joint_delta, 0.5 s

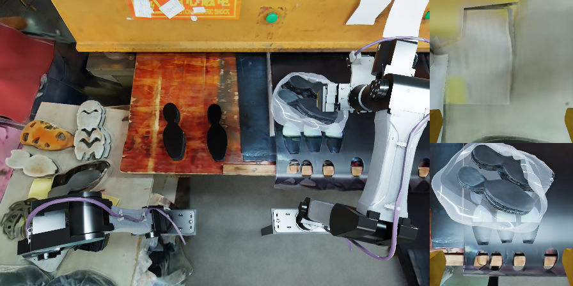R joints -13 77 98 -83 -5 -11, 276 -277 446, 47 -1 -88, -1 -100 1, 93. L joints 102 104 47 -34 7 113, -33 488 102, 13 0 -99, -19 -98 -2, 93. Camera -71 46 1064, 35 1 -94, -1 -100 -2

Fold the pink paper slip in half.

L501501495484508506500
